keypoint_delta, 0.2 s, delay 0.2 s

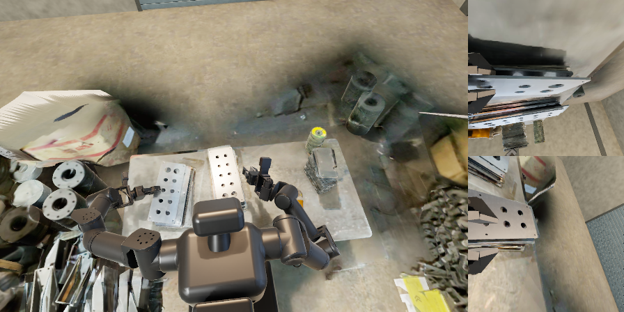R 46 1178 632, -37 53 76, 91 37 18, 33. L -446 1297 580, 81 43 41, 48 -88 -3, 20. Camera 1363, -2 85 52, 100 2 0

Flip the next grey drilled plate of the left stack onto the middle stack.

R500500500496498500504502501 L513458507491525494509490493
